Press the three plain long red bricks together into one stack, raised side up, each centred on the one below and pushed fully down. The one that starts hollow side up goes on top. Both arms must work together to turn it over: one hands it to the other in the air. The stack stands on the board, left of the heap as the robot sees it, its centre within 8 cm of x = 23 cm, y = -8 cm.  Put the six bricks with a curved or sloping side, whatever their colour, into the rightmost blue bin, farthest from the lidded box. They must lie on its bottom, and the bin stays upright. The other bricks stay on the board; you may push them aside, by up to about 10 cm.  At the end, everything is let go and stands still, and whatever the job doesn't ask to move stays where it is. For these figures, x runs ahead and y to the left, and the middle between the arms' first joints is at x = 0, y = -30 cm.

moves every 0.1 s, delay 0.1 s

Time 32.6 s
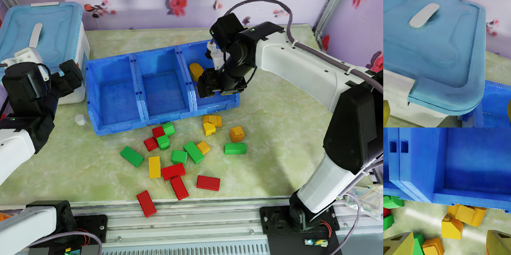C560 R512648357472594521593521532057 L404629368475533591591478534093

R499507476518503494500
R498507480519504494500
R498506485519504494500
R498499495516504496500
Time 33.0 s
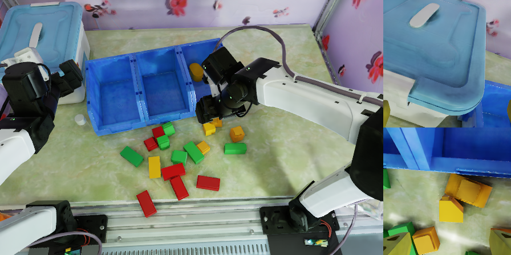C560 R512654346479593530593510534059 L404629368475533591591478534093

R499499500516505497500
R500498503516505498500
R500500500514504497500
R499499503511503499500
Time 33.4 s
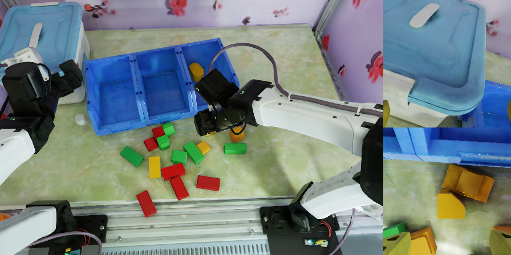C560 R512660342485590540594501533059 L404629368475533591591478534093

R499497507510502500500
R499497507508502501500
R499498505507501501500
R498499504506501501500
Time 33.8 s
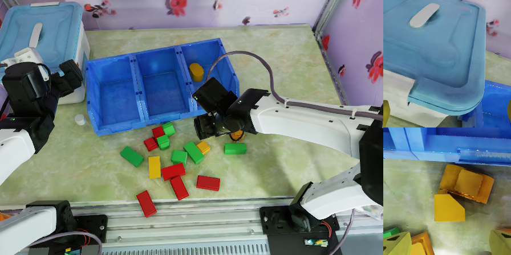C560 R512661343485589544595500532059 L404629368475533591591478534093

R499501504505501500500
R498501503504500500500
R498499503504500499500
R499499502504500499500
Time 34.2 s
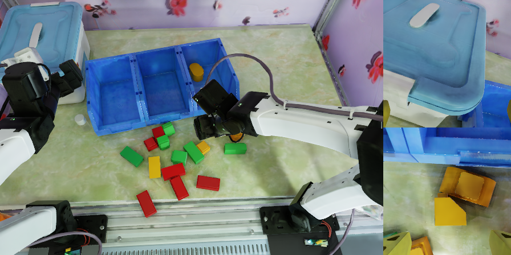C560 R512663344484588545595501532059 L404629368475533591591478534093

R500499502503500499500
R500499501503500498500
R500499501503500498500
R500499501503500498500
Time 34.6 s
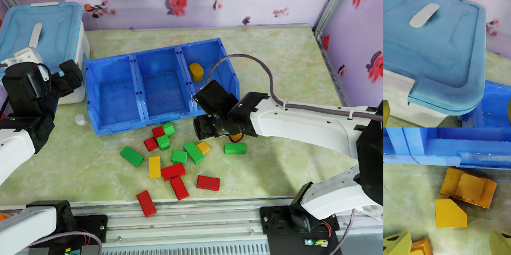C560 R512663344484587546595501532059 L404629368475533591591478534093

hold
hold
hold
hold
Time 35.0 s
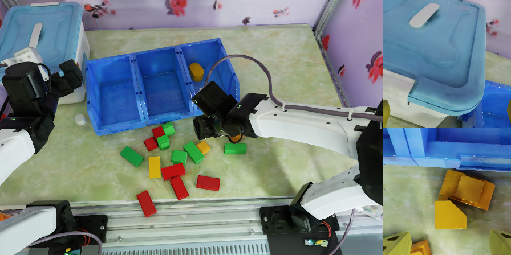C560 R512662344485587548595499532059 L404629368475533591591478534093

hold
hold
R500507500
R500514501
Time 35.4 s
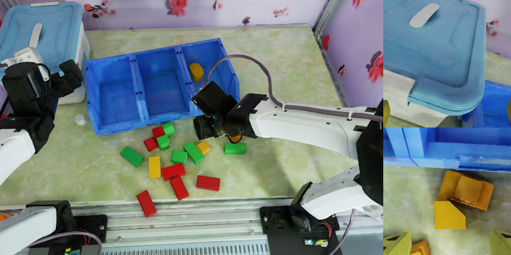C560 R512662344485586548595498531059 L404629368475533591591478534093

R500513501
R500513503
R499510505501501501500
R499510505
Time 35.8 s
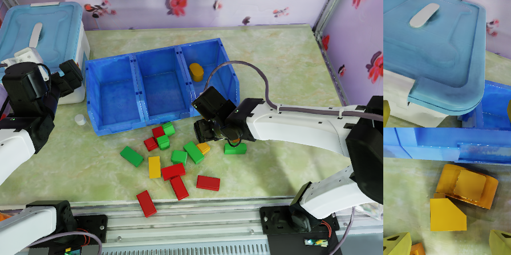C560 R512667344486587548595498531059 L404629368475533591591478534093

R500507505
R500505504
R500505505
R501508504
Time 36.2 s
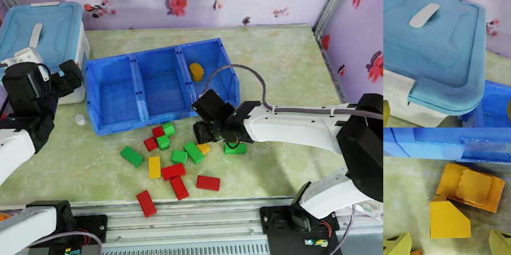C560 R511670344486586548595498531059 L404629368475533591591478534093

R501507503
R501506503
R501505503
R501504503
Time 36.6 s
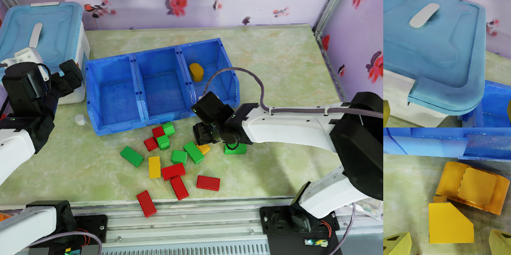C560 R511672345486586548595498531059 L404629368475533591591478534093

R501504502
R501502503
R502501503
R502501502
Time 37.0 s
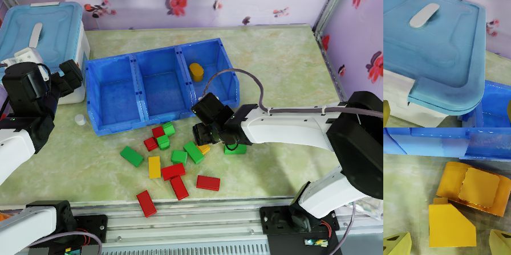C560 R511672345485586548595499531059 L404629368475533591591478534093

R502501501
R502501501
R502501501
R502501501
R502500501
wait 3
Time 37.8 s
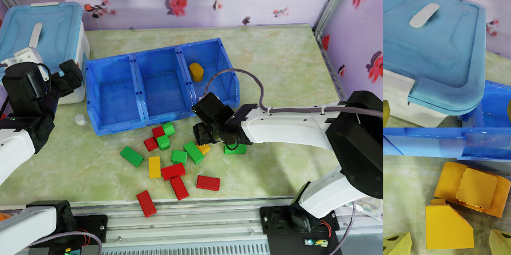C560 R512673345486586548595498531059 L404629368475533591591478534093

hold
R499500500500500500460
R500500500500500500460
R500500500500500500461
R500500500500500500471
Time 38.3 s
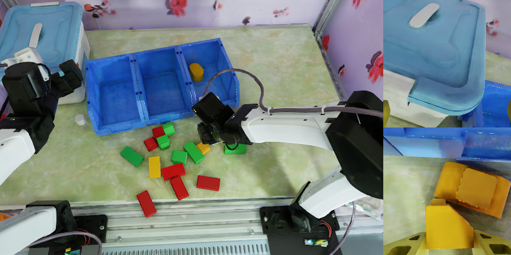C560 R512673345486586548595498531031 L404629368475533591591478534093

R500500500500500500471
R500500500500500500471
R500493499
R500486499
R500472497
R499459496
R500442502
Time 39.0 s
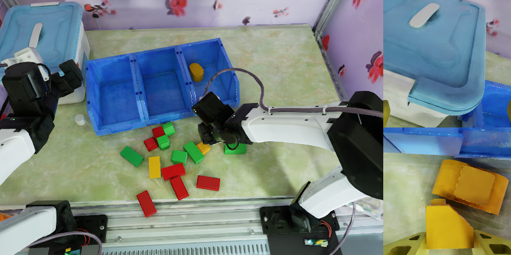C560 R512671345487587548595498531031 L404629368475533591591478534093

R502431507502502500490
R507437517502503498490
R512446525501504495490
R515461529501504493490
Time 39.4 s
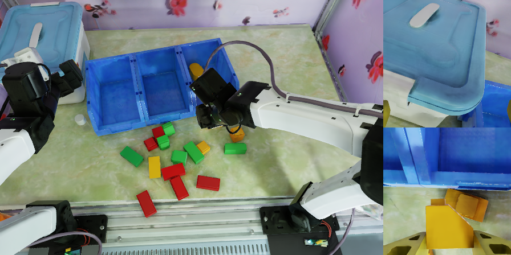C560 R511651351486584552596499528031 L404629368475533591591478534093

R512472531500504491490
R509484531500503491490
R507486532500503491490
R506486535502503492490
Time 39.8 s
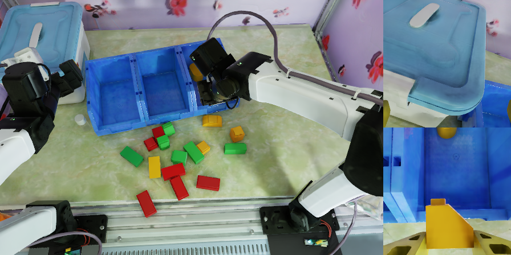C560 R513645363494584553597493523031 L404629368475533591591478534093

R504485537503504493490
R503487539503504493490
R503489540503505493490
R503492540503505492490
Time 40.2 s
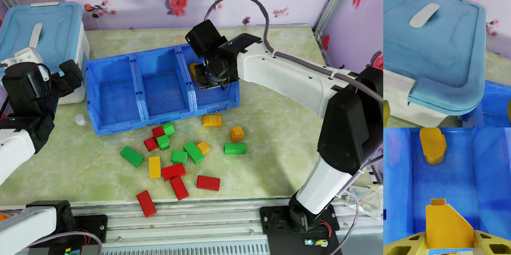C560 R512643376500583556598488518031 L404629368475533591591478534093

R503494540504506492490
R503496538504506492490
R503497534503505492490
R504496523502504494490
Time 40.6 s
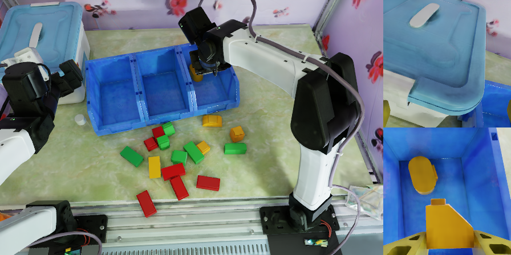C560 R511644388507581559598482512031 L404629368475533591591478534093

R504496519502504494490
R504496516502504495490
R503496517502503495490
R504498515501503496490
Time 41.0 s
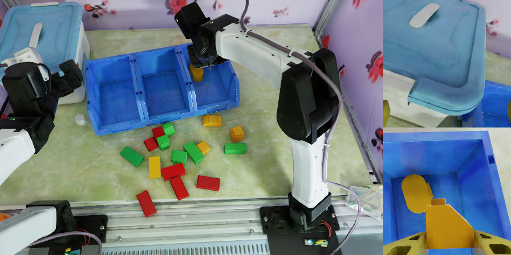C560 R511644395512579561597478508031 L404629368475533591591478534093

R504499512501502496490
R503498511501502497490
R502498509501502497490
R501498509
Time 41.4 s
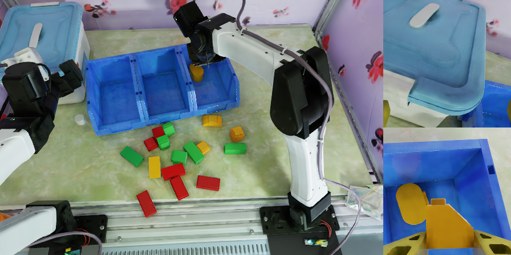C560 R511646399515578561597476506031 L404629368475533591591478534093

R502500508
R503500507
R502498506
R501495505
